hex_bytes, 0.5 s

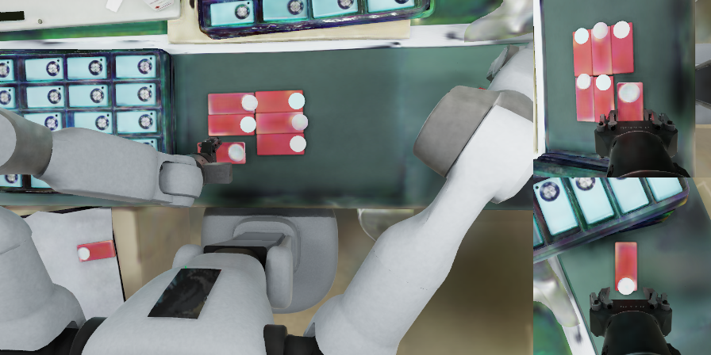R 405 1023 113, 13 99 -5, -36 0 -93, 72. L -240 1021 -22, 7 99 16, 1 16 -99, 55. Camera 1215, -12 99 -8, 99 12 0

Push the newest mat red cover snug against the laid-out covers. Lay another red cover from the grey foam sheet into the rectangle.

8037F77FA8008008004A882E80E88F81B7F87FCDC9
